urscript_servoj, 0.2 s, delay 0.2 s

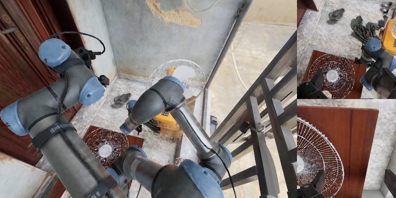R joints -43 -144 -102 -34 105 56, 429 154 40, -31 6 -95, -20 -98 0, 87. L joints -44 -54 -110 -85 70 40, 374 273 667, 47 -1 -88, 2 -100 2, 88. Camera -103 27 1153, 63 0 -77, 0 -100 0
servoj([-0.7541, -2.5184, -1.7727, -0.5892, 1.8344, 0.9811]) # right
rq_move(0) # right
servoj([-0.7707, -0.9481, -1.9283, -1.4867, 1.2252, 0.6974]) # left
rq_move(0) # left

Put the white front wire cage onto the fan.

servoj([-0.7637, -2.7180, -1.7849, -0.1361, 1.9487, 0.8919]) # right
